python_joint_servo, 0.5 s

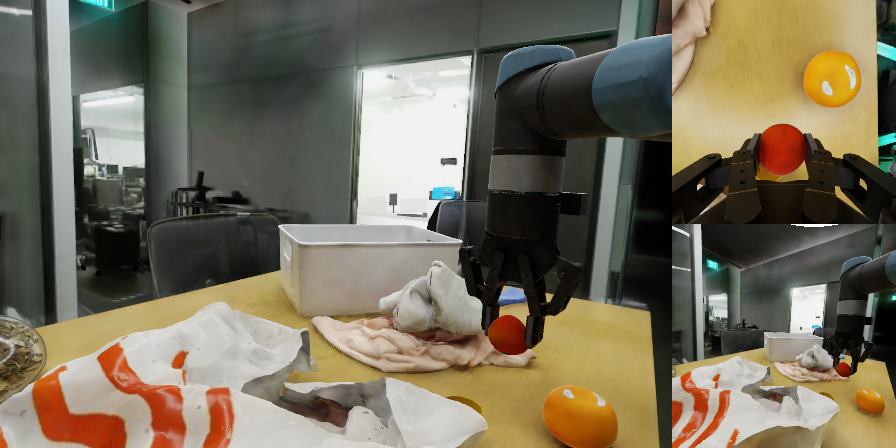R joints -207 -124 130 -97 -90 63, 287 2 133, 0 0 -100, -100 0 0, 37. Camera 107 493 301, 68 -72 -12, -72 -69 4
arm.servo_j([-3.619, -2.159, 2.275, -1.687, -1.571, 1.094])
arm.gripper.move(0.037)

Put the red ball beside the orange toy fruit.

arm.servo_j([-3.748, -2.410, 2.556, -1.717, -1.571, 0.966])
arm.gripper.move(0.000)
